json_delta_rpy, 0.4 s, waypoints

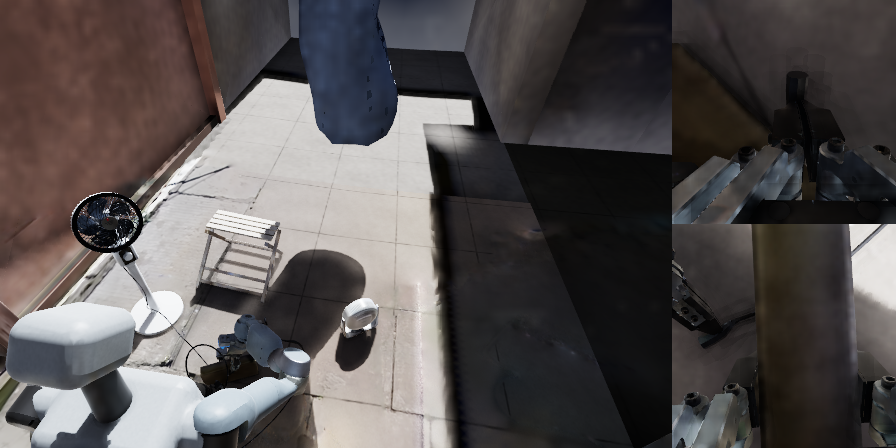R 406 49 98, -17 36 -92, 90 44 1, 44. L 330 41 44, 42 -26 -87, -73 47 -50, 3. Camera -224 -513 1587, 73 11 -67, 14 -99 0

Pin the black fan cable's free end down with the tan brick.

{"right": {"position": {"x": -2.5, "y": -1.7, "z": -4.0}, "rotation": {"roll": 0.5, "pitch": -0.5, "yaw": -0.1}, "grip": 0.74}, "left": {"position": {"x": -0.9, "y": -1.5, "z": 0.3}, "rotation": {"roll": -0.5, "pitch": 0.1, "yaw": 0.0}, "grip": 0.25}}
